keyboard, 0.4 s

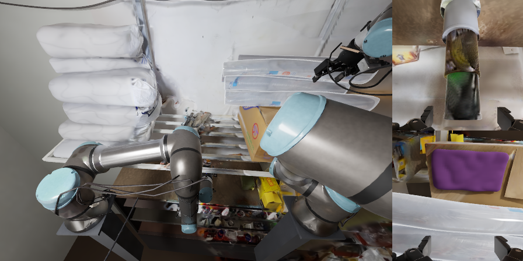R 537 254 620, 2 88 48, -100 1 2, 87. L 69 906 664, 8 41 91, -100 0 8, 88. Camera 1236, -1 65 76, 100 1 0

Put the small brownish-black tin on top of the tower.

L> w1
